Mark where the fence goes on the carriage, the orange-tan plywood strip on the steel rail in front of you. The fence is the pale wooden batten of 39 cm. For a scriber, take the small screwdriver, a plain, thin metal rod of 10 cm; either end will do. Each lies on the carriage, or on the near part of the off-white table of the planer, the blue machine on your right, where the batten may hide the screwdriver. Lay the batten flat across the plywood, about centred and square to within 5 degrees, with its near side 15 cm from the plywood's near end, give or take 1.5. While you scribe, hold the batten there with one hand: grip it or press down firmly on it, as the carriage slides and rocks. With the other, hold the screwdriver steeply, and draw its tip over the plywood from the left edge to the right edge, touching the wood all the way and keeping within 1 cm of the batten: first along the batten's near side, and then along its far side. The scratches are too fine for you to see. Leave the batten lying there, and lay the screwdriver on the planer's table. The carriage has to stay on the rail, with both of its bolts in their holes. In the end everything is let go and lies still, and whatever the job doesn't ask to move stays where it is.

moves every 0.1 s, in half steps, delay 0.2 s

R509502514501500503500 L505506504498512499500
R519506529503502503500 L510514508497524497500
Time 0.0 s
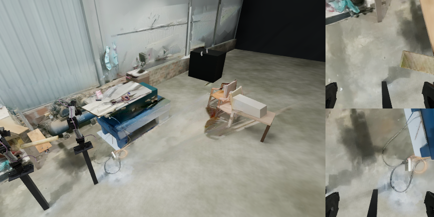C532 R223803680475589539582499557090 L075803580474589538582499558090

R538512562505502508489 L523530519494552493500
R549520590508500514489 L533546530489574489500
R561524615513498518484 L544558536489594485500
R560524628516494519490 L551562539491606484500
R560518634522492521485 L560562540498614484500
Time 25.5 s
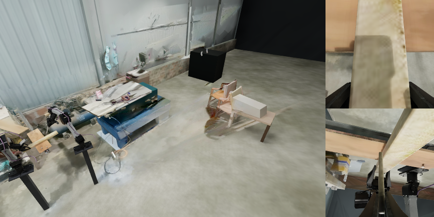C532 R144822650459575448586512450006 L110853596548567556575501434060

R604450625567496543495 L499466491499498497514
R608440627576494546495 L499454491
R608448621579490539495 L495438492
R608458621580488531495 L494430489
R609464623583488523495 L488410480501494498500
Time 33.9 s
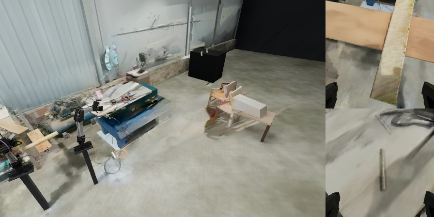C532 R269815750485551585599503516089 L099824587534566567590499456089

hold
R500510500
R500512500
R500514500
R500514500
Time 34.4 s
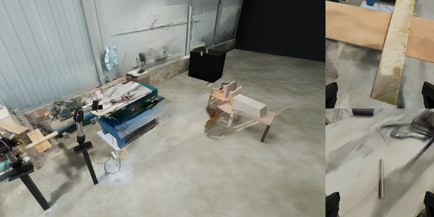C532 R270810751485546587599501517089 L099824587534566567590499456089

R500514500
R501514498
R501514498
R501512498
R500510500
R502506501
R500506500
R502506501
R500506500
R500506500
R500506500
R502504501
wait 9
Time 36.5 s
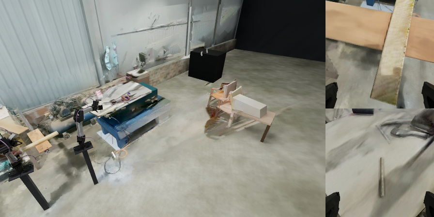C532 R270811750485547587599501517089 L099824587534566567590499456089

hold
hold
hold
hold
hold
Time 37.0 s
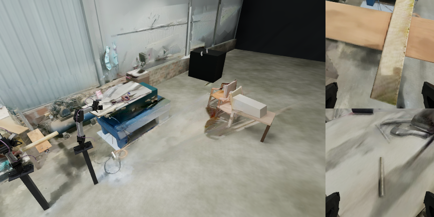C532 R270811750485547587599501517089 L099824587534566567590499456089

done
